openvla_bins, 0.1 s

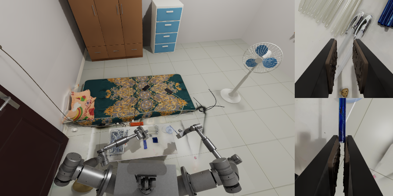R 354 421 1420, -22 47 85, 83 -37 42, 4. L -14 427 1488, 31 36 88, 51 72 -47, 17. Camera 1498, 1 -62 -79

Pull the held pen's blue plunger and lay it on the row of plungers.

128 128 128 128 128 128 0 128 128 128 127 127 123 53
